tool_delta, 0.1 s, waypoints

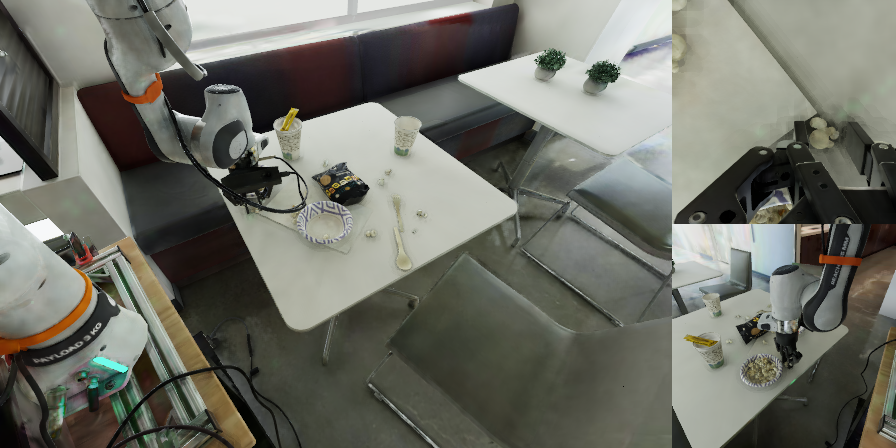R -230 630 612, -1 100 0, -93 -1 -37, 34. Camera 646, 1 75 66, 100 -1 0

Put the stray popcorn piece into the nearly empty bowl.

R500500499500500500488
